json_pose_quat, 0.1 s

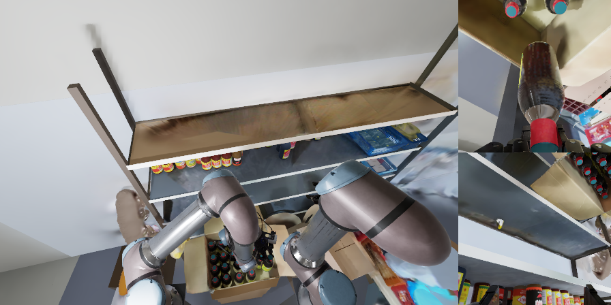R 443 -389 107, 52 66 -55, -78 62 0, 87. L 211 -180 -184, -45 -45 -77, 71 -70 0, 29. Camera -92 26 992, 68 -1 -73, -4 -100 -2
{"right": {"position": [0.443, -0.389, 0.107], "rotation": [0.428, -0.382, 0.792, 0.208], "gripper": 0.087}, "left": {"position": [0.211, -0.180, -0.184], "rotation": [0.130, 0.868, 0.362, -0.314], "gripper": 0.029}}

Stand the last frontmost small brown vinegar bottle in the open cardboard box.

{"right": {"position": [0.443, -0.388, 0.108], "rotation": [0.428, -0.382, 0.792, 0.209], "gripper": 0.088}, "left": {"position": [0.210, -0.179, -0.188], "gripper": 0.000}}
